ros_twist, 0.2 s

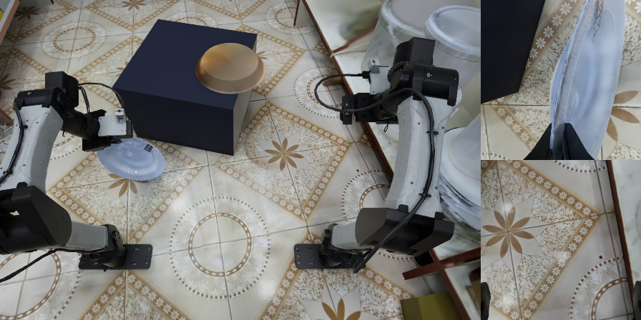R 277 -356 309, 50 0 -87, 1 -100 0, 98. L 281 303 198, 32 -28 -90, -95 -13 -29, 7. Camera -179 -40 829, 53 -1 -85, -1 -100 1

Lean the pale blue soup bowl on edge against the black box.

right_twist: {linear: {x: 0.000, y: 0.000, z: 0.000}, angular: {x: 0.00, y: 0.00, z: 0.00}}
right_gripper: {position: 0.098}
left_twist: {linear: {x: 0.022, y: 0.024, z: 0.013}, angular: {x: 0.14, y: -0.28, z: -0.20}}
left_gripper: {position: 0.000}
